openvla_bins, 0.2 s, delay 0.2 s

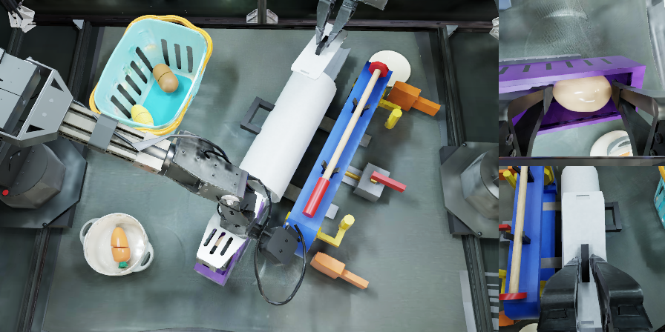R 136 -229 771, -34 85 39, -88 -44 19, 9. L -44 151 778, -9 57 82, -46 70 -54, 59. Camera 855, -1 -36 -93

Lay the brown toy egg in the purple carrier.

128 128 128 128 128 128 0 128 128 128 128 128 127 255
